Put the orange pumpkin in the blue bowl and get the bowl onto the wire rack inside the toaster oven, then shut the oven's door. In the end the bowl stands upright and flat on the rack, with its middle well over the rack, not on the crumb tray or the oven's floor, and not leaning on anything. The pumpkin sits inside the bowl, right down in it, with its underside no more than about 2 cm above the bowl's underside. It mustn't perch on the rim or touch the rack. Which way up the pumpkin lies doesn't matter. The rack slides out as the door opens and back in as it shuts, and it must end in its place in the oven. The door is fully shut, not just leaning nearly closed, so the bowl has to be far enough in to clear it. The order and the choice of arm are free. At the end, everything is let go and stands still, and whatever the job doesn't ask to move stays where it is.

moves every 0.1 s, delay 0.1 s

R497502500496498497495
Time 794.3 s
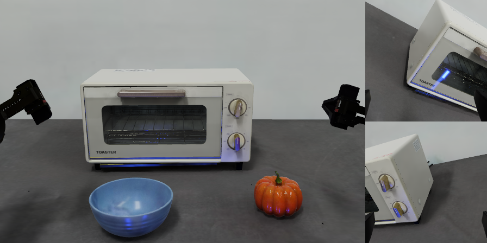C517 R564542399475511596593529521088 L436544393515518597586450495088

R493504501492496494495
R488507501485493489488
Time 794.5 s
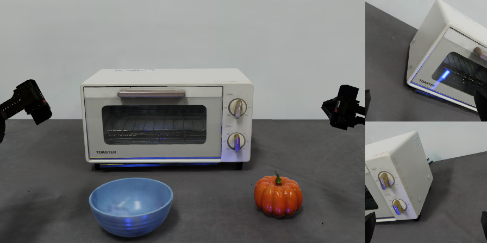C517 R563543399474514596594528521085 L436544393515518597586450495088

R485510501481492486490
R485513501479491483485
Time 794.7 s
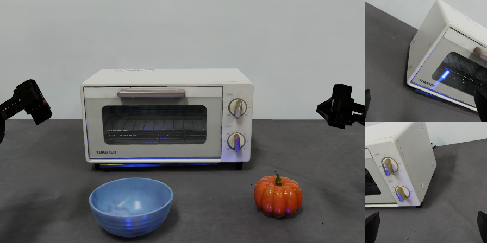C517 R560544399470526592594524524078 L436544393515518597586450495088

R486515501478491482490
R485514501477491482485
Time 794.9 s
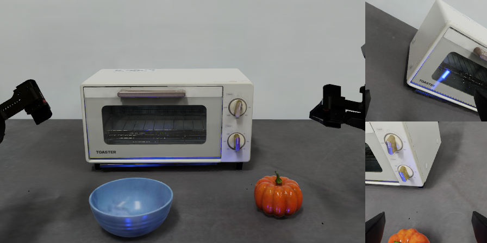C517 R556547399468542585595518527068 L436544393515518597586450495088

R485514501477491482489
R486514500477491482485
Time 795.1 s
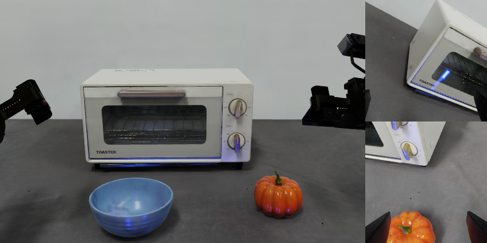C517 R553550399468558575594511531059 L436544393515518597586450495088

R487513500477490483490
R487513499477490483485
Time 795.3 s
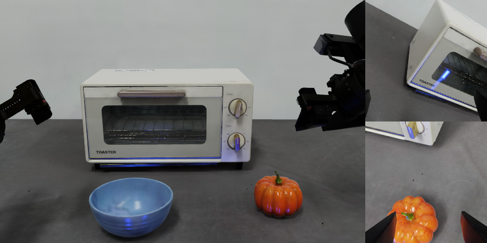C517 R550552398471572563593506536050 L436544393515518597586450495088

R486513499477490482489
R487512498478490483486
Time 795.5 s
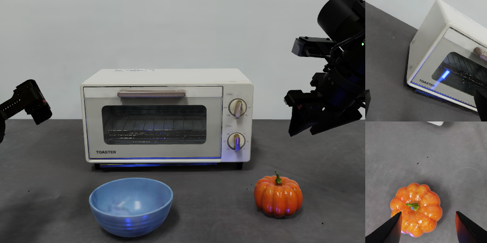C517 R547555398475584549591502542041 L436544393515518597586450495088

R489512498479491484490
R494509497485494488492
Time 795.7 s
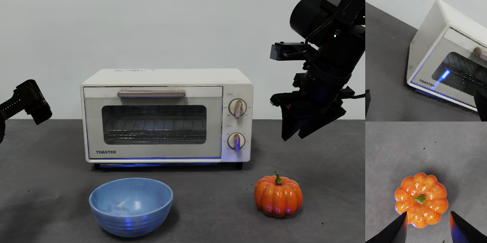C517 R544557398482592535588499548032 L436544393515518597586450495088

R497506497490496491500
R500502499495498495500
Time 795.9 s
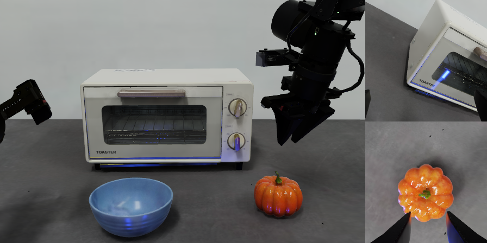C517 R543559397487596526586497551027 L436544393515518597586450495088

R501502500498499497500
R502501500
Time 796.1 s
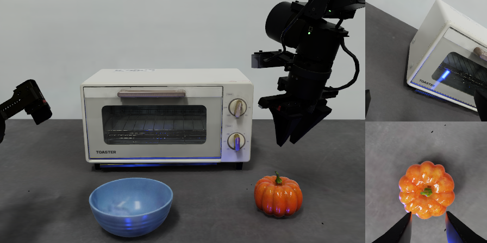C517 R543559397489597524585497552027 L436544393515518597586450495088

hold
hold
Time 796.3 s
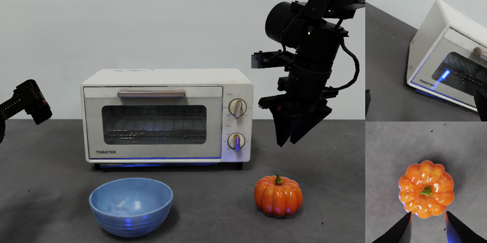C517 R543559397489597524585496553027 L436544393515518597586450495088

hold
hold
hold
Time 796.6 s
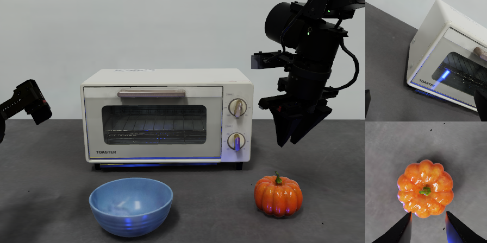C517 R543559397490597523585496553027 L436544393515518597586450495088

hold
R499511501
R497523502
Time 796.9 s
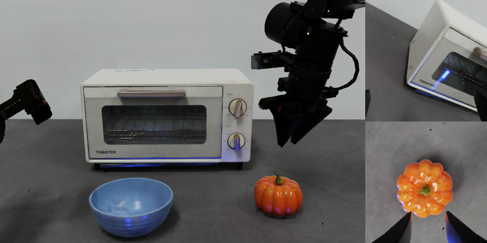C517 R543560397490597523585496553027 L436544393515518597586450495088

R496529503
R495528505
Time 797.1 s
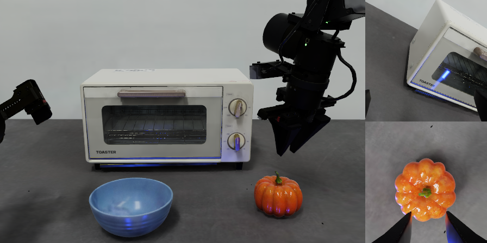C517 R543565397491597522585496553027 L436544393515518597586450495088

R495523506
R496519505
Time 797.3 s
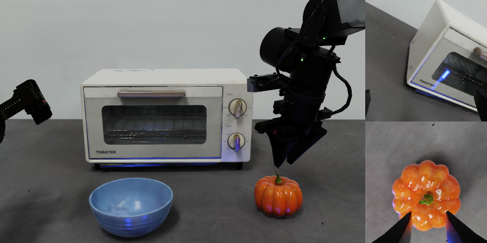C517 R542570398491597522585496553027 L436544393515518597586450495088

R497516505
R497516505
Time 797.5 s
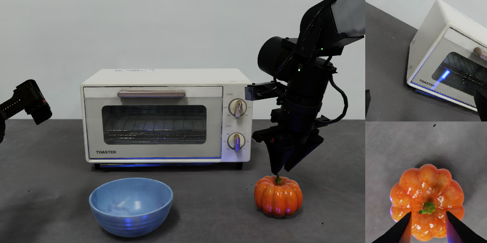C517 R542573398491597523585496553027 L436544393515518597586450495088

R498511503
R499505502
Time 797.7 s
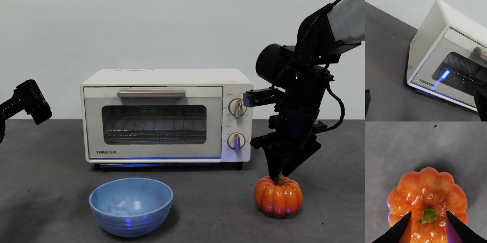C517 R541576399491597523585496553027 L436544393515518597586450495088

hold
hold
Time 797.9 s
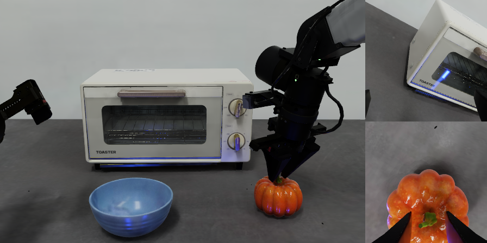C517 R541576399490597523585496553027 L436544393515518597586450495088

hold
R500501500500501501473
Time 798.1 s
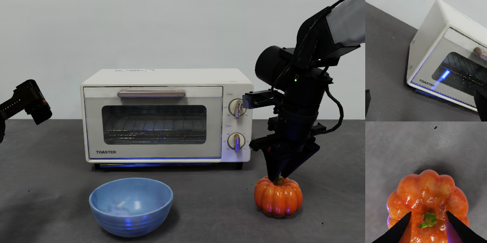C517 R541576399490597523585496553027 L436544393515518597586450495088

R500501500500501501473
R500500500500500500487
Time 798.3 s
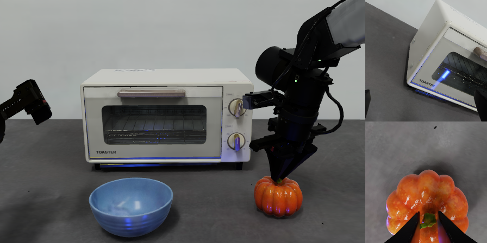C517 R541576400490597524585495553011 L436544393515518597586450495088

R499500499499500501491
R499500499499500501492
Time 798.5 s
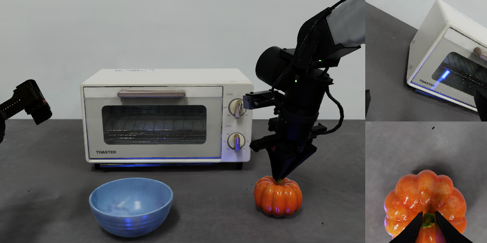C517 R541576400491597524585495553009 L436544393515518597586450495088

R499500499499500501492
R499486499 L501499502502502504500
R499471499 L501498504504505508500
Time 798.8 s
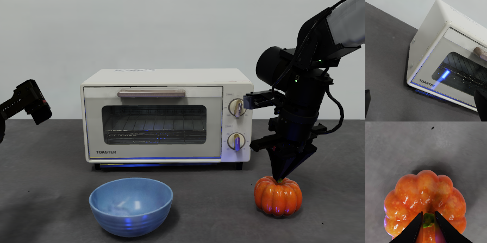C517 R541576400490597523585496553008 L436544394515518597587450495088

R488462497500497500492 L504495506508509516500
R478462493500494499493 L506494508511513522500
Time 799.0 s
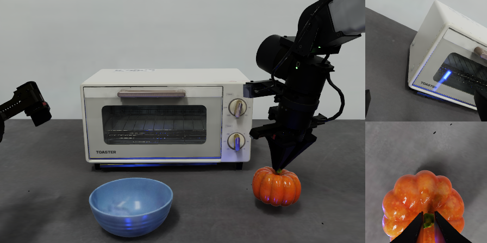C517 R540570400489597523585497553008 L435543394517516597589456492088

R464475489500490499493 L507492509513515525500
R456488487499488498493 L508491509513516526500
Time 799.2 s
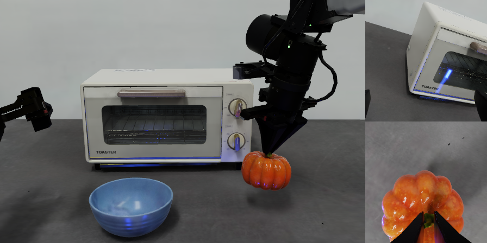C517 R534563398487596523581497558004 L436543396522513597594469483088

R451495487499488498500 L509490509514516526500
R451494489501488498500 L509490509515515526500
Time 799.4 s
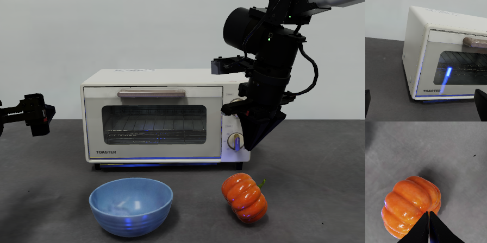C517 R524561395485597520576498565000 L436542398529510595595485473088

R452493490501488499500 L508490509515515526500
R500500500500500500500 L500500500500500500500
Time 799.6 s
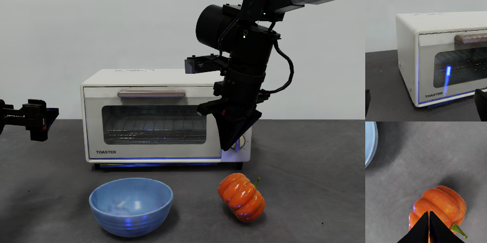C517 R514560393484597519570498572000 L438541400536508593593503464088

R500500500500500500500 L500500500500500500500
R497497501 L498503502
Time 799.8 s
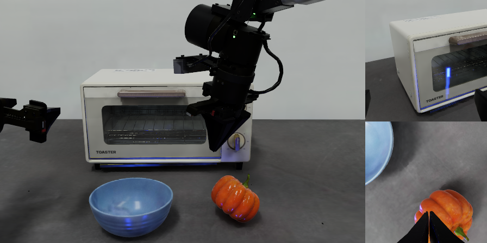C517 R513560392484597519569498572000 L438540400537506593593506463088

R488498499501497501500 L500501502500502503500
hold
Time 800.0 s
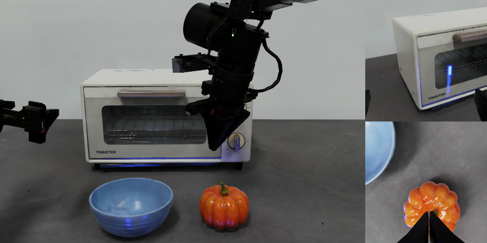C517 R511559392483597518568498573000 L437541401537508593593507463088

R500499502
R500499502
